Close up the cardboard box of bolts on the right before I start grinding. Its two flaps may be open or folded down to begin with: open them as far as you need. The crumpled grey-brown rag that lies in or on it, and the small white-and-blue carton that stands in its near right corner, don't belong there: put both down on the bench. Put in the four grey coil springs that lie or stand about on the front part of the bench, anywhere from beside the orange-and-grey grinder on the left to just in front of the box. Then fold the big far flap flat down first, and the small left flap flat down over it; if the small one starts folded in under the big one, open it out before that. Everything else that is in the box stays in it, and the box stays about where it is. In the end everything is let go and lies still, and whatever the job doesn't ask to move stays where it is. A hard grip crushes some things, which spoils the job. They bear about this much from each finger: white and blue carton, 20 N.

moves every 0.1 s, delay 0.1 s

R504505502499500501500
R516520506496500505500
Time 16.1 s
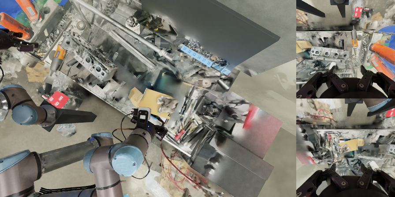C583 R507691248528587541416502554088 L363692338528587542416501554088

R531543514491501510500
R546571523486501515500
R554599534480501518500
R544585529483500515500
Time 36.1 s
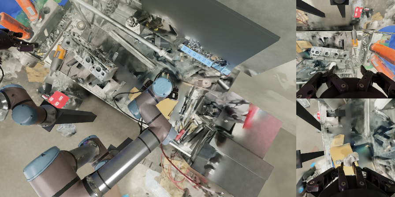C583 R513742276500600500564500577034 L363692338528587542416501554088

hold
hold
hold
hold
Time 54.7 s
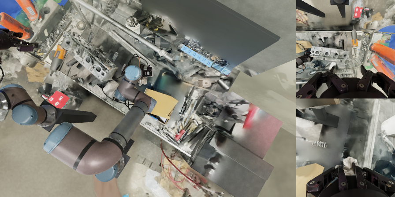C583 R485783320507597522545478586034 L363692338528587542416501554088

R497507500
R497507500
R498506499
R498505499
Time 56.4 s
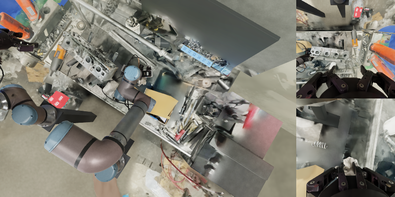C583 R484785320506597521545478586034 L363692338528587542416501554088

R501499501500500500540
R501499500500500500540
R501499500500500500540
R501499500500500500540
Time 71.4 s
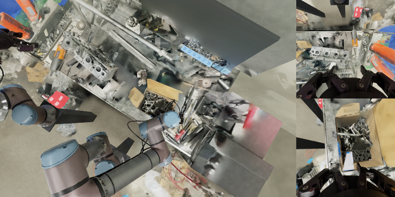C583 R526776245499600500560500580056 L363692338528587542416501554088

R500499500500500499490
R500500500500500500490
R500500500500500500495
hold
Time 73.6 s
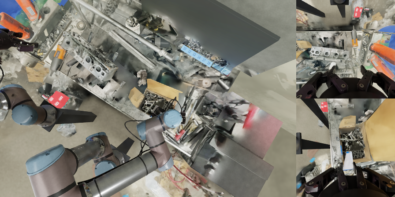C583 R524755246499600500559501580038 L363692338528587542416501554088

R459456516
R470471511
R483483506
R492490503
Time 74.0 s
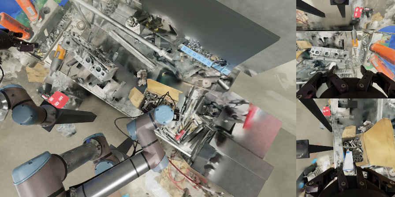C583 R514744250500600500559501580038 L363692338528587542416501554088

R497494502
R499496501
R500497501
hold
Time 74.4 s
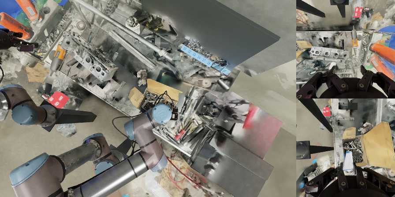C583 R513742250500600500559500580038 L363692338528587542416501554088

hold
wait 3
R497504504
R485513516
R467526533500498500500
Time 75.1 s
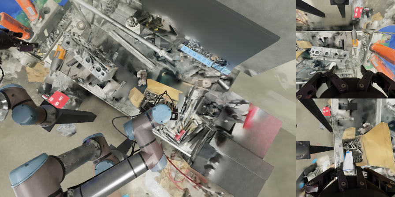C583 R513742251500600500559500580038 L363692338528587542416501554088

R443542549
R418556562500497500500
R394567567499497500500
R411554551
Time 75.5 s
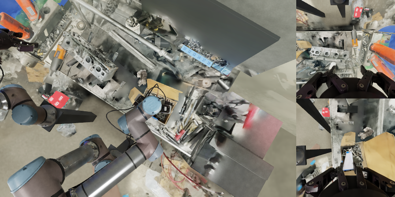C583 R501750262500600500558499581038 L363692338528587542416501554088

R397558546499497501500
R387559536500497501500
R409547525
R400549518
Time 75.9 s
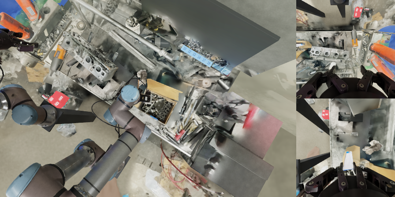C583 R477764274500600500556500583038 L363692338528587542416501554088

R402547510500498500500
R405545504
R422537500
R446526497
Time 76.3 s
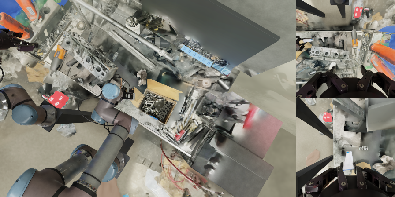C583 R454775278500600500555500584038 L363692338528587542416501554088

R468516496
R483509497
R491505498
R496503498
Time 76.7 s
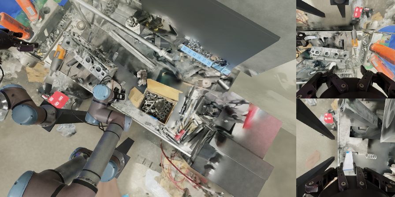C583 R444779278500600500555500584038 L363692338528587542416501554088

R498502498
R499501498
hold
hold
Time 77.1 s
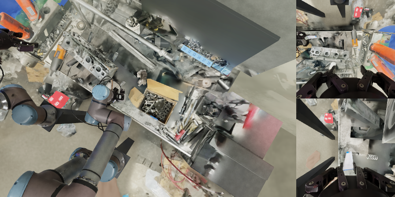C583 R443780277500600500555500584038 L363692338528587542416501554088

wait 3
R500501501
R500502501
R500503501
R500504501
R500505500
R500505500
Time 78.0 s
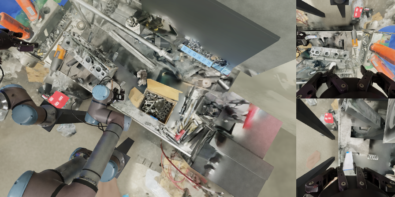C583 R443781277500600500555500584038 L363692338528587542416501554088

R500505500
R500505500
R500504501
R500504501
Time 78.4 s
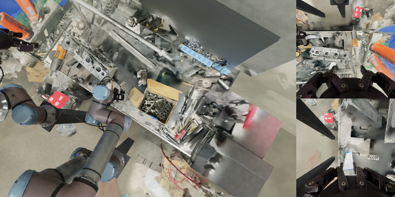C583 R443782277500600500555500584038 L363692338528587542416501554088

R500504501
R500504500
R500504500
R500503500
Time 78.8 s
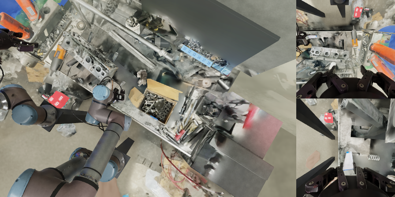C583 R443782277500600500555500584038 L363692338528587542416501554088

R500502500
hold
hold
hold
R500500501500499500512
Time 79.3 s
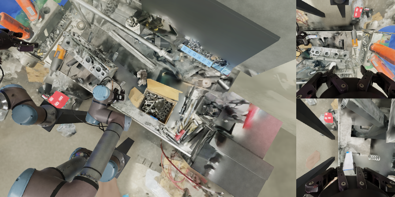C583 R443783277500600500555500584038 L363692338528587542416501554088

R500500501500499500512
R500500500500499500512
R500500500500499500512
R500500501500500500506
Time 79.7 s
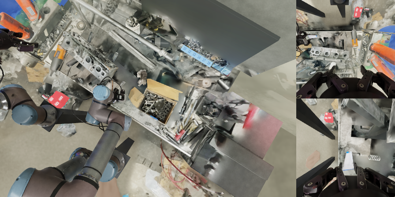C583 R443783277500600500554500584047 L363692338528587542416501554088

R500499501
R500499501
R500499501
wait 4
R500488499
R500475499
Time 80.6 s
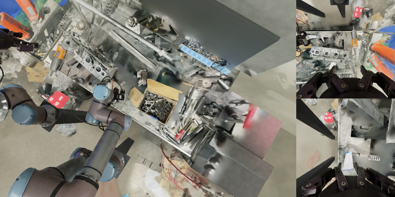C583 R443783277500600500554500584050 L363692338528587542416501554088

R500463500
R501455500
R501464500
R500474500
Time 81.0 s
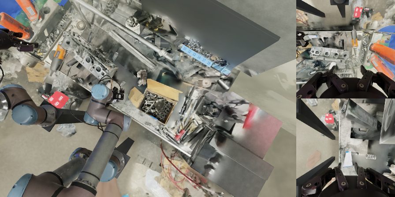C583 R443776277500600500554500584050 L363692338528587542416501554088

R500485500
R500492500
R500496500
R501498500
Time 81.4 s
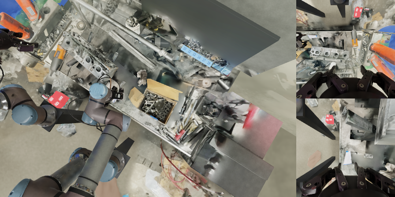C583 R443771277500600500554500584050 L363692338528587542416501554088

hold
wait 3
R503501499
R511501496501499501500
R523501492
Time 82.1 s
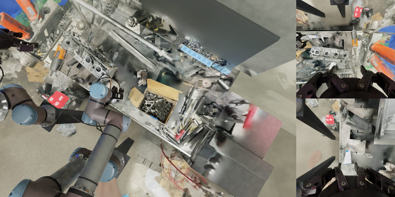C583 R443770277500600500554500584050 L363692338528587542416501554088

R537501485502497502500
R552502478503497502500
R563503470505496501500
R572504462506495501500
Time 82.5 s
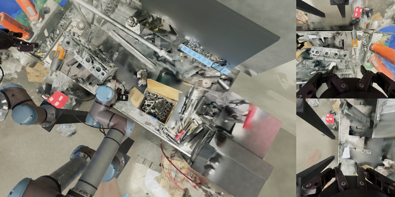C583 R452770274499600502552499585050 L363692338528587542416501554088

R577505454507494500500
R578506448508494499500
R576507442508494498500
R572509438508494496500
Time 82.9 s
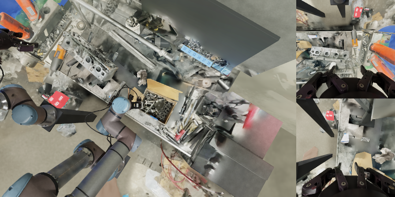C583 R470771264499600507549494587050 L363692338528587542416501554088

R566510437508494495500
R559511437507494494500
R551511440506494494500
R543511445505494493500
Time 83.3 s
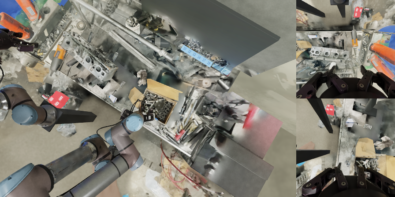C583 R487773250502599514544487589050 L363692338528587542416501554088

R535510451504495494500
R526509460503496494500
R518507471502497496500
R511505481502498497500
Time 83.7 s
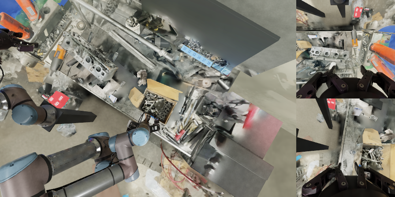C583 R496775238506598518539481590050 L363692338528587542416501554088

R505504489
R502503495
R500502498
hold
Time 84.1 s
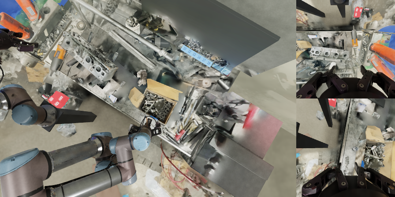C583 R499776234508598519537479590050 L363692338528587542416501554088

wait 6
R501505501
R504517504
R505532508
R504545510
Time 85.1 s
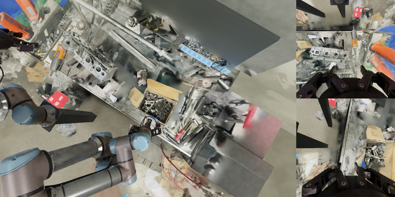C583 R499778234508598520537479590050 L363692338528587542416501554088

R501550511
R499544509
R498532506
R498519504
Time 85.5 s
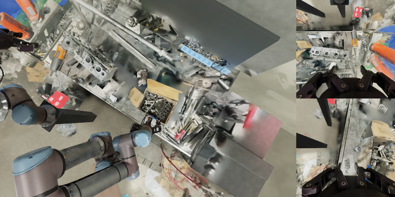C583 R499788237508598520537479590050 L363692338528587542416501554088

R499510502
R499505501
R500502500
hold
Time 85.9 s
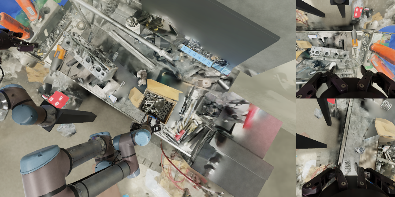C583 R499792238508598520537479590050 L363692338528587542416501554088

hold
hold
hold
R500500500500500500460
R500500500500500500460
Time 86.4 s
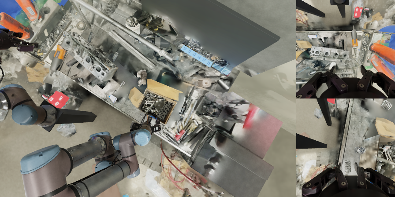C583 R499792238508598519537479590050 L363692338528587542416501554088

R500500500500500500460
hold
R500500500500500500460
R500500500500500500475
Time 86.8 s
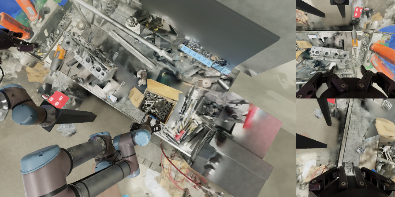C583 R499792238508598519537479590024 L363692338528587542416501554088

R500500500500500500478
R500500500500500500478
R500500500500500500478
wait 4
R500480500
R500460500
R501440500
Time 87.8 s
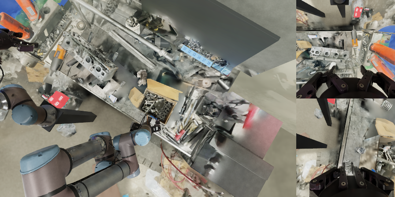C583 R499791237508598519537479590022 L363692338528587542416501554088

R501428500
R500441500
R500458500
R499475500
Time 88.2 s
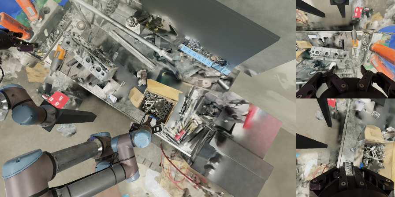C583 R499777238508598519537479590022 L363692338528587542416501554088

R500487500
R500493500
R501496500
R501498500
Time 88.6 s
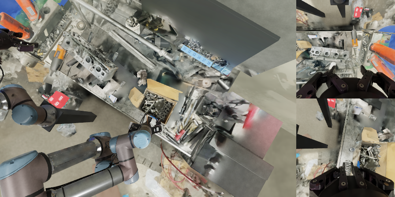C583 R499773237508598519537479590022 L363692338528587542416501554088

hold
hold
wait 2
R505499504
R518496513501501499490
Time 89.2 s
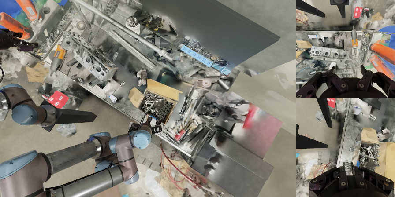C583 R499772237508598519537479590022 L363692338528587542416501554088

R536492528503501498490
R556490544505502497490
R572491560507502496490
R581496572509502496490
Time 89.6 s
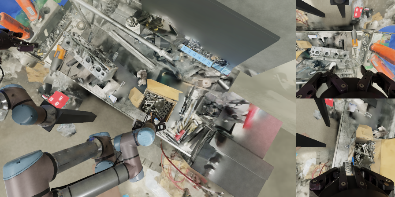C583 R507770243510597521538477590022 L363692338528587542416501554088

R581503577509502497490
R572509574509502497490
R556511560507501498490
R536509541505501499490
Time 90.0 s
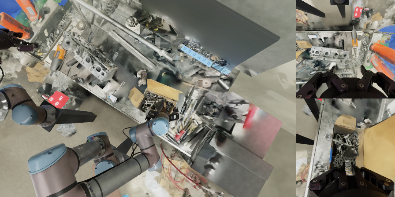C583 R526770260513595528539469587022 L363692338528587542416501554088

R521506525503500499490
R510504513
R504502507
R501501504
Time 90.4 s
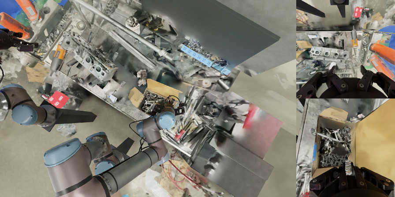C583 R533772267514594531539466586022 L363692338528587542416501554088

R500500502
hold
hold
hold
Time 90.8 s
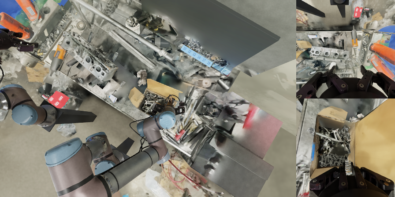C583 R533772268514594531538466586022 L363692338528587542416501554088

hold
R500512500
R500534500
R500546500
R499542499
R498530499
R498518499
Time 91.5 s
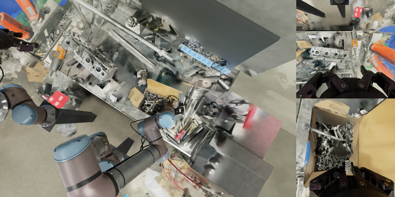C583 R533780269515594531538466586022 L363692338528587542416501554088

R498509499
R499505499
R499503499
R499502499
